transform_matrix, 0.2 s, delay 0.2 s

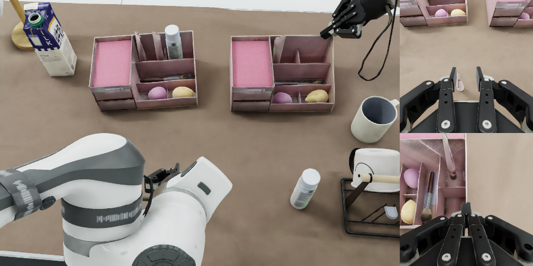R 740 -228 118, -4 64 -77, 100 6 0, 3. L 309 79 172, 69 5 -72, 7 -100 0, 35. Camera -5 -3 863, 50 8 -86, 9 -99 -4
right matrix: -0.050 0.998 -0.039 0.740 0.765 0.063 0.641 -0.228 0.642 0.002 -0.767 0.118; gripper: 0.003
left matrix: 0.717 0.065 0.694 0.309 0.046 -0.998 0.046 0.079 0.696 -0.001 -0.718 0.172; gripper: 0.035

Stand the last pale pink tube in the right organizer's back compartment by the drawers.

right matrix: -0.050 0.998 -0.039 0.740 0.765 0.063 0.641 -0.228 0.642 0.002 -0.767 0.117; gripper: 0.000
left matrix: 0.702 0.113 0.703 0.303 0.079 -0.994 0.080 0.096 0.708 0.000 -0.706 0.169; gripper: 0.034
